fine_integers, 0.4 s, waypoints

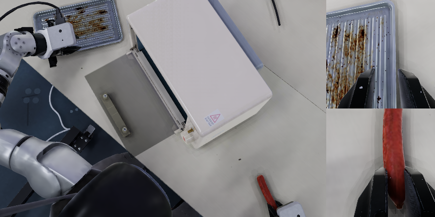R 252 -214 11, 33 69 -65, 92 -39 5, 12. L 213 388 61, 68 -17 -71, -52 -80 -29, 20. Camera 69 -39 919, 19 18 -97, 69 -73 0
25220,-21406,1130,-20868,-14081,-10052,1154,21276,38766,6108,-26822,9557,-11560,2001

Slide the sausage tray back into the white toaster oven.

25637,-22085,1463,-21125,-14065,-10238,3624,21269,38772,6104,-26826,9558,-11584,2040
